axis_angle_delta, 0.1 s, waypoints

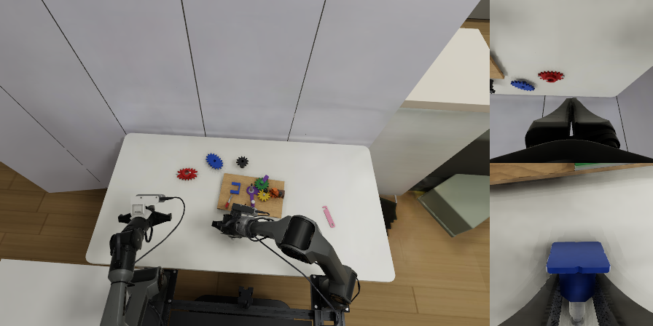R 205 41 17, 21 -4 -98, -21 -98 -1, 23. L 222 324 186, 68 4 -73, -6 100 0, 0. Camera -95 6 1091, 49 0 -87, 3 -100 1

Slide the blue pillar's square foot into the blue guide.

right position: 0.0 -0.4 2.1; rotation: -0.64 0.60 -0.48 0.8; gripper: 0.0
left position: 0.0 0.1 0.0; rotation: -0.02 0.82 -0.57 0.2
